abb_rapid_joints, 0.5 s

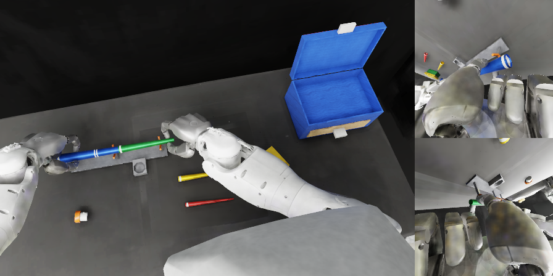R joints 53 -6 28 51 -126 -1 -9, 542 95 69, 16 50 -85, -98 1 -18, 11, tips -37 -85 194, -35 -102 192, -19 -77 100, 0 -79 94, 19 -84 81. L joints 68 -44 7 45 -108 3 20, 545 354 67, -1 -16 -99, 100 -2 -1, 23, tips -42 82 195, -40 112 196, -17 76 101, 2 78 95, 22 81 85. Camera 191 52 875, 38 -8 -92, -20 -98 0
T_ROB_R: MoveAbsJ [53.1,-6.1,27.9,51.4,-126.2,-1.2,-8.6], vmax, fine, tool0;
T_ROB_R: g_MoveTo 11.0;
T_ROB_R: Set_thumb [-37.5,-85.0,193.6];
T_ROB_R: Set_index [-35.2,-101.6,192.3];
T_ROB_R: Set_middle [-18.9,-76.7,99.8];
T_ROB_R: Set_ring [-0.2,-79.0,93.8];
T_ROB_R: Set_little [19.3,-84.1,81.2];
T_ROB_L: MoveAbsJ [67.6,-43.6,6.9,44.7,-108.0,3.1,20.3], vmax, fine, tool0;
T_ROB_L: g_MoveTo 22.5;
T_ROB_L: Set_thumb [-42.5,82.2,194.8];
T_ROB_L: Set_index [-40.1,112.3,195.6];
T_ROB_L: Set_middle [-16.5,76.1,101.2];
T_ROB_L: Set_ring [1.9,77.9,94.7];
T_ROB_L: Set_little [21.6,80.8,84.9];

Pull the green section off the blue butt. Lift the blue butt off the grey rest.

T_ROB_R: MoveAbsJ [52.0,-11.2,28.8,56.2,-125.3,-0.2,-7.6], vmax, fine, tool0;
T_ROB_R: g_MoveTo 0.0;
T_ROB_R: Set_ring [-0.2,-78.9,93.9];
T_ROB_L: MoveAbsJ [67.6,-43.9,6.9,45.1,-107.9,3.1,20.1], vmax, fine, tool0;
T_ROB_L: g_MoveTo 0.0;
T_ROB_L: Set_ring [1.9,78.0,94.6];
T_ROB_L: Set_little [21.5,80.9,84.9];
